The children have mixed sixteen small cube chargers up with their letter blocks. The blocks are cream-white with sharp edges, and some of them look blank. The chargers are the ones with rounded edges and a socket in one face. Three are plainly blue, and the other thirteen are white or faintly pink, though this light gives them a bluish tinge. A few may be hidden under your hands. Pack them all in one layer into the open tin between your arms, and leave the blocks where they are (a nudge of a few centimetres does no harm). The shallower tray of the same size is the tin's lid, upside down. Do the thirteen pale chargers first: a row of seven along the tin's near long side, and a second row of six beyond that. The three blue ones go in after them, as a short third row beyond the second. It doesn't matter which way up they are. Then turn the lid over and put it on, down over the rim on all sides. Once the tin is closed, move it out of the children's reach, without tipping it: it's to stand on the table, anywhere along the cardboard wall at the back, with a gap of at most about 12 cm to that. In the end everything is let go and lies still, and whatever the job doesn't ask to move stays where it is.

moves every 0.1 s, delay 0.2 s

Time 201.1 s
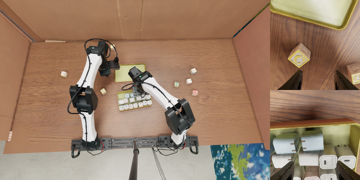C573 R511716311495600499600505507056 L455713342499600497532498405036

R516475513500518511500 L542492490502509499500
R516477512500516510500 L536492492502507499500
R519478511499517510500 L538496491502508499500
R521479509498518511500 L540498491502509499500
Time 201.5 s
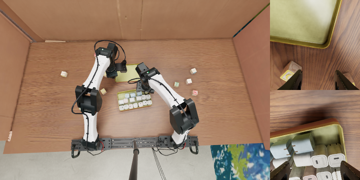C573 R516714315489599498599511488061 L467713339498600496522497403036

R518480508499515510500 L533499493502508499500
R520481507498516510500 L528507494502507499500
R522482506497518511500 L524515494502507499500
R528483508496521512500 L517512496501505499500
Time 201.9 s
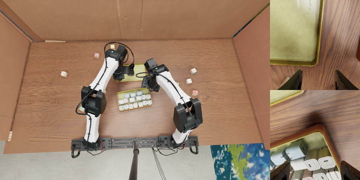C573 R523712318482598497594516471061 L478714336498600496513496401036

R530483509496523512500 L512503498501503499500
R529483508496522512500 L509498502502502499500
R528483507496522512500 L507497502502502499500
R517484505498516509500 L507498502502502499500
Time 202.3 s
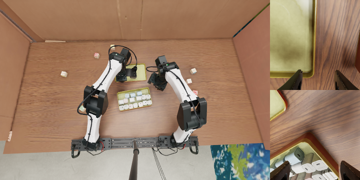C573 R532712321473596496584521451061 L480718334497600495510496401036

R515484505498515509500 L507498502502502499500
R514485506498514509500 L507497502502502499500
R518485507498514509500 L505497502
R513486507500511507500 L503497503
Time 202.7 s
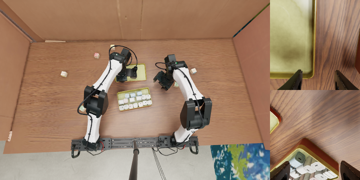C573 R539711323467594497573524436061 L481718334497600496509496400036

R509486508501509506500 L502498503
R508487508501508506500 L501497503
R510487509501508506500 L501498502
R511487509501508506500 L501498502
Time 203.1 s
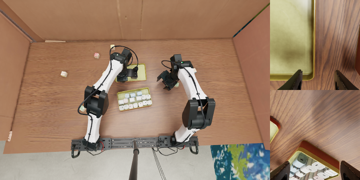C573 R543710323462593498565524428061 L482718334498600496508497400036

R510488509500508505500 L501498502
R510488509500508505500 L501498502
R509488509501507505500
R506488508501506504500
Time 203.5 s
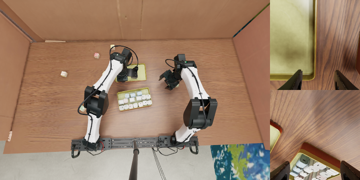C573 R546709324460592499559525423061 L482718335498600497508497400036

R504489507502504504500
R502489507502503503500
R502489507502502503500
R503489507502502503500
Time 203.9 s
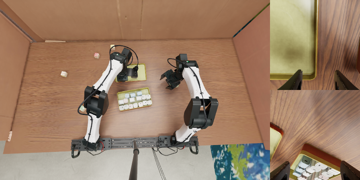C573 R547709325459591500555525421061 L482717335498600498508498400036

R503489507502502503500
R502492505502501502500
R501495503
R500497501
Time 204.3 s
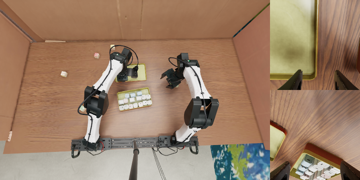C573 R547708326457590501554526420061 L482717335498600498508498400036

hold
hold
hold
hold
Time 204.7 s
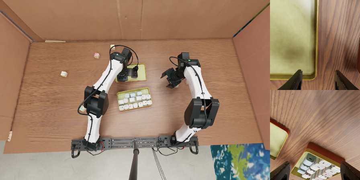C573 R547707327456590502553527420061 L482717335498600498508498400036

L500515499500501500500
L501529498500502500500
L499538494498502501500
L497538490496502502500
L497532491497502502500
L496530491496501502500
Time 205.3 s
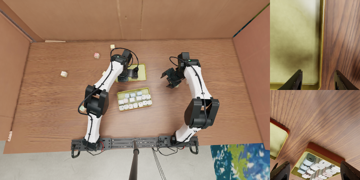C573 R547706327456590502553527420061 L483723337500600501507501400036

L497526492496501502500
L498523494496501502500
L497519494496500502500
L497515493497500502500
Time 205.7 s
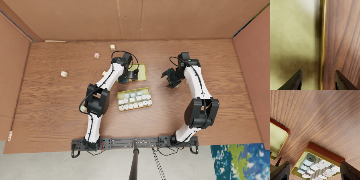C573 R547706327456590502553527420061 L483729337500600501506501400036

L498511495
L497509494
L497509493497500502500
L497510494497500501500
